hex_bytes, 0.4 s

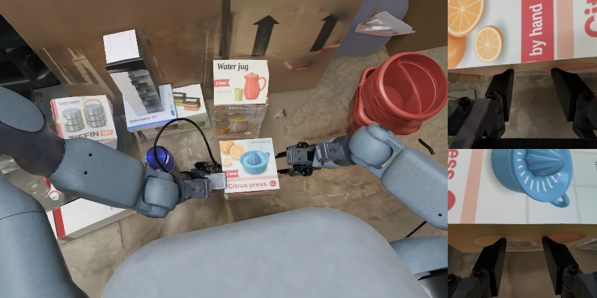R 152 1017 249, -63 78 4, -10 -13 99, 36. L -8 1019 226, 46 81 35, 9 35 -93, 36. Camera 1180, 0 96 28, 100 0 0

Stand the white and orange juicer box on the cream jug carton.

88C84377A800800800A5B84B7947627FA8017F3A48
